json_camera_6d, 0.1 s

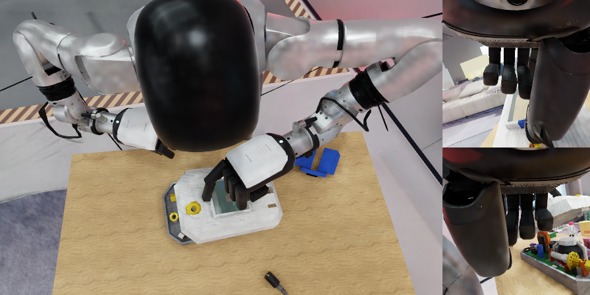R -95 -26 688, 58 16 80, 81 0 -59, 24, tips 5 95 210, -10 165 199, -14 78 131, -32 80 122, -51 87 115. L 21 102 569, -33 43 84, 92 -5 39, 84, tips -47 -63 182, -70 -205 179, -50 -79 119, -66 -79 108, -83 -84 96. Camera 895, 0 -40 -92
{"right": {"position": [-0.095, -0.026, 0.688], "rotation": [0.095, -0.988, 0.125, 0.809, 0.004, -0.587], "gripper": 0.024, "thumb": [0.005, 0.095, 0.210], "index": [-0.010, 0.165, 0.199], "middle": [-0.014, 0.078, 0.131], "ring": [-0.032, 0.080, 0.122], "little": [-0.051, 0.087, 0.115]}, "left": {"position": [0.021, 0.102, 0.569], "rotation": [-0.207, -0.899, 0.385, 0.921, -0.046, 0.387], "gripper": 0.084, "thumb": [-0.047, -0.063, 0.182], "index": [-0.070, -0.205, 0.179], "middle": [-0.050, -0.079, 0.119], "ring": [-0.066, -0.079, 0.108], "little": [-0.083, -0.084, 0.096]}}

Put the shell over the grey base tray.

{"right": {"position": [-0.095, -0.026, 0.688], "rotation": [0.095, -0.988, 0.125, 0.809, 0.004, -0.587], "gripper": 0.030, "thumb": [0.005, 0.096, 0.210], "index": [-0.010, 0.165, 0.199], "middle": [-0.014, 0.078, 0.131], "ring": [-0.032, 0.080, 0.122], "little": [-0.051, 0.087, 0.115]}, "left": {"position": [-0.006, 0.095, 0.570], "rotation": [-0.191, -0.910, 0.369, 0.911, -0.024, 0.411], "gripper": 0.061, "thumb": [-0.047, -0.063, 0.182], "index": [-0.070, -0.206, 0.179], "middle": [-0.050, -0.079, 0.119], "ring": [-0.066, -0.079, 0.108], "little": [-0.083, -0.084, 0.096]}}
